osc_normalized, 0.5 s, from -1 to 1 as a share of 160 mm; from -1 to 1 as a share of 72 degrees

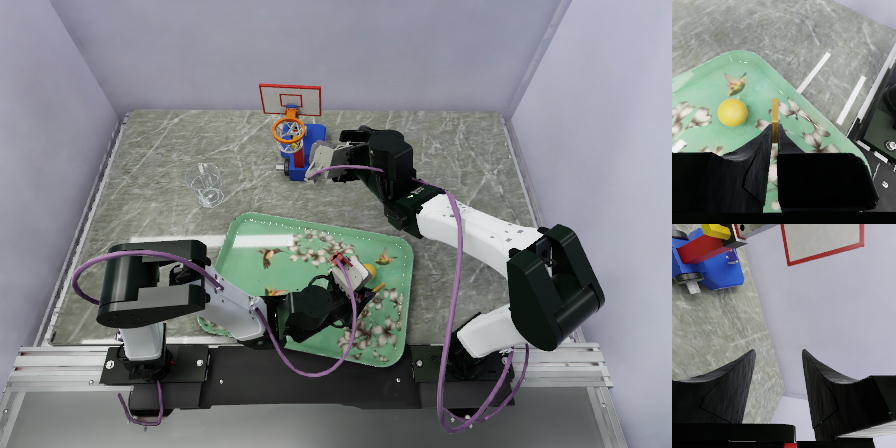R 397 -99 246, 86 44 -25, 37 -22 90, 50. L 129 -122 83, 56 -80 -23, -80 -59 11, 6. Camera -197 -38 878, 53 -2 -85, -1 -100 1

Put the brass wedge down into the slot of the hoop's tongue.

[-0.256, 0.009, 0.002, 0.233, 0.345, -0.160, -0.15, 0.326, 0.255, 0.298, -0.348, 0.346, 0.218, 1.00]
